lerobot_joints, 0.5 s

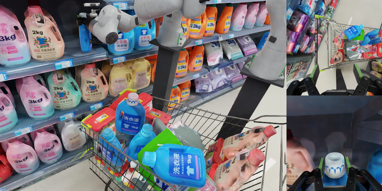R joints 44 81 -65 -138 -45 151 152, 285 -730 1129, -32 -95 5, -95 32 0, 53. L joints 5 -62 7 -160 1 125 9, 349 342 1405, 48 0 -88, 2 -100 2, 88. Camera 1058 193 1454, -68 -40 -61, -56 83 8
{"right_j1.pos": 44.4, "right_j2.pos": 81.3, "right_j3.pos": -64.6, "right_j4.pos": -138.0, "right_j5.pos": -45.3, "right_j6.pos": 150.8, "right_j7.pos": 152.1, "right_grip.pos": 60, "left_j1.pos": 5.4, "left_j2.pos": -62.5, "left_j3.pos": 6.7, "left_j4.pos": -160.0, "left_j5.pos": 1.1, "left_j6.pos": 125.4, "left_j7.pos": 8.8, "left_grip.pos": 100}

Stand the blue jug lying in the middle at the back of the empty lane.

{"right_j1.pos": 34.5, "right_j2.pos": 76.4, "right_j3.pos": -61.1, "right_j4.pos": -121.6, "right_j5.pos": -25.9, "right_j6.pos": 123.9, "right_j7.pos": 132.3, "right_grip.pos": 14, "left_j1.pos": 5.4, "left_j2.pos": -62.5, "left_j3.pos": 6.7, "left_j4.pos": -160.0, "left_j5.pos": 1.1, "left_j6.pos": 125.4, "left_j7.pos": 8.8, "left_grip.pos": 100}
